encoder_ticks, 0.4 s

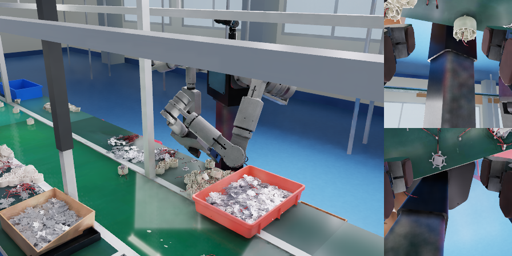R joints -10 101 14 -97 82 106 98, 209 -47 137, -1 0 -100, 10 -99 0, 101. L joints -116 -77 127 -112 -83 116 -113, 193 155 102, -60 -40 -69, 57 -82 -1, 102. Camera 857 1739 889, -32 -88 -34, -94 34 0
1935,3192,2207,941,2981,3259,3157,101,732,1171,3498,775,1105,3371,767,102

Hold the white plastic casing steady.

1904,3234,2167,979,2942,3232,3161,101,734,1181,3518,762,1112,3346,760,102
